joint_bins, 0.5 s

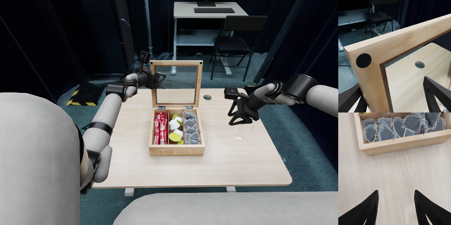R joints -28 62 -36 -113 10 29 -59, 496 -182 171, 8 48 -87, 98 -18 -1, 45. L joints -18 14 -7 -82 16 17 -36, 713 106 232, 72 -65 -24, -65 -76 8, 65. Torso joints 584. Base. Camera 64 62 653, 70 0 -72, -1 -100 0

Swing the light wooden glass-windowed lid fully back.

115 78 116 151 95 150 128 132 113 108 138 167 129 125 121 198 128 128 128 128
